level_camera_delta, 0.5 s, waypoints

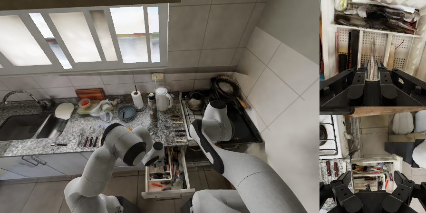R 257 769 388, 2 100 -4, 2 -4 -100, 85. L -36 1173 399, -1 100 1, -98 -1 -17, 16. Camera 1268, -2 75 67, 100 3 0

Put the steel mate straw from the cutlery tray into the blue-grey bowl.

R500500500500500500501 L499523501500501499499
